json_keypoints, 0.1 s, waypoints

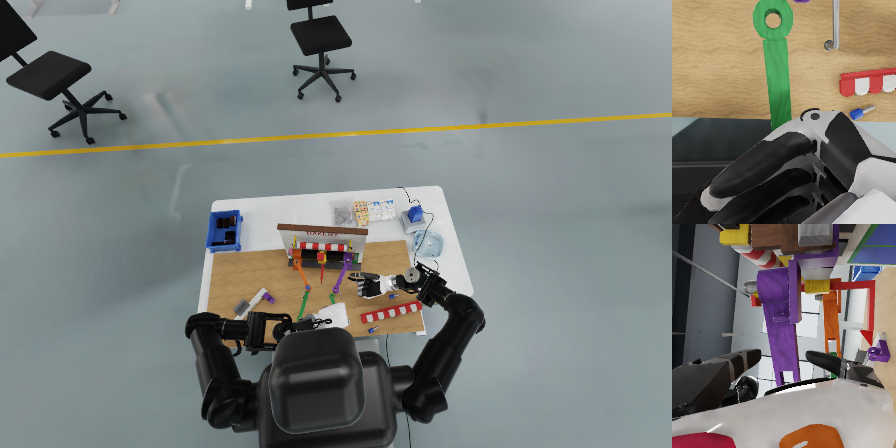R 395 -86 208, 29 94 19, 9 17 -98, 35, tips -25 116 190, -27 171 196, -32 130 140, -50 131 137, -69 135 136. L 230 -33 193, 11 -4 -99, 11 -99 5, 13, tips 24 129 188, 25 165 193, 33 132 138, 50 134 137, 68 137 134. Camera 8 -25 1314, 49 -1 -87, -2 -100 0
{"right": {"points": [360.6, -198.6, 184.8, 392.8, -90.8, 235.0, 397.6, -81.2, 180.8], "thumb": [-25.2, 116.3, 189.7], "index": [-26.7, 171.0, 196.5], "middle": [-32.5, 129.8, 140.0], "ring": [-50.0, 130.8, 137.4], "little": [-69.3, 135.4, 136.0]}, "left": {"points": [216.8, -28.0, 312.5, 231.9, -49.2, 194.2, 228.3, -16.2, 192.5], "thumb": [24.3, 129.4, 187.8], "index": [25.4, 165.5, 192.9], "middle": [32.8, 132.1, 138.5], "ring": [49.8, 134.0, 136.9], "little": [68.3, 136.7, 134.5]}}

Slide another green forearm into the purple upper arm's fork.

{"right": {"points": [359.8, -198.0, 184.8, 392.5, -90.9, 237.1, 397.9, -80.6, 179.2], "thumb": [-25.1, 117.4, 189.4], "index": [-26.7, 170.9, 196.4]}, "left": {"points": [220.5, -29.6, 313.1, 234.1, -44.9, 194.5, 231.8, -25.1, 193.3], "thumb": [24.3, 129.2, 187.8], "index": [25.4, 165.5, 193.0]}}
